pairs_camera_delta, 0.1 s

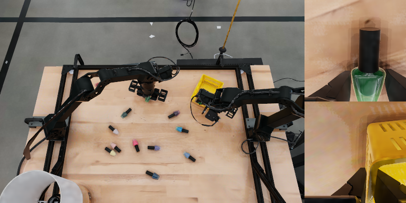R 294 5 1068, 8 -3 100, -86 -50 6, 4. L -21 -19 1121, -2 41 91, 94 31 -12, 26. Camera 1031, -1 -41 -91

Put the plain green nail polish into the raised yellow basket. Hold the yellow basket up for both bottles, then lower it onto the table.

R: position x=+0 y=-2 z=-3 rotation rx=-0.1 ry=+0.0 rz=+0.0 grip=-4 | L: position x=+0 y=-4 z=-7 rotation rx=+0.1 ry=+0.2 rz=+0.1 grip=-26
